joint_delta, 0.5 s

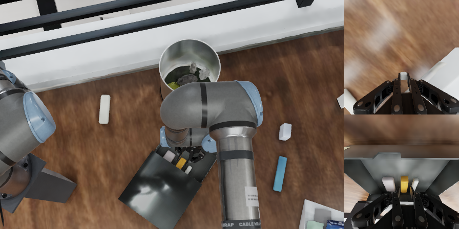R joints -59 -182 -87 -32 111 30, 351 -108 56, -60 5 -80, -9 -100 0, 36. L joints -19 -185 -112 27 90 -107, 240 561 76, 0 0 -100, 4 100 0, 21. Camera 121 -185 1597, 24 13 -96, 49 -87 0

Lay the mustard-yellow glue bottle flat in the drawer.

R497545462491498497520 L500500500500500500479
